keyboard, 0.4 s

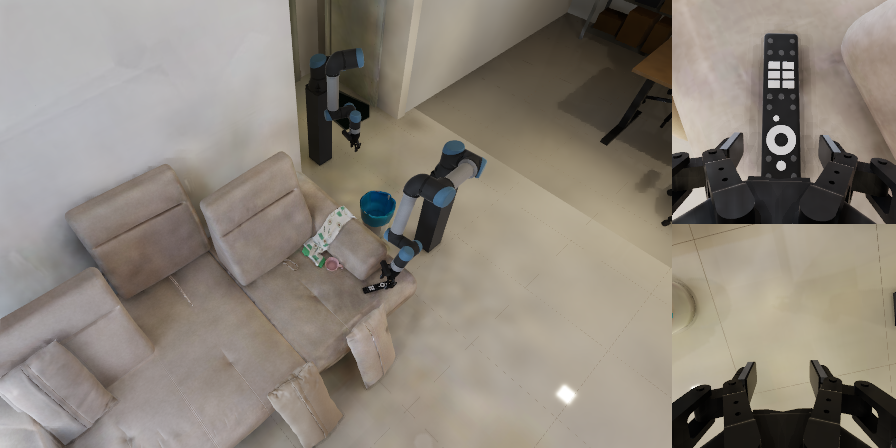R 143 2191 2424, 0 100 0, -51 0 86, 48. L 294 2260 1346, -36 93 -10, -28 0 96, 66. Camera 2677, 0 79 62, 100 -1 0

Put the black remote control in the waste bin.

L> a4 f10 s1
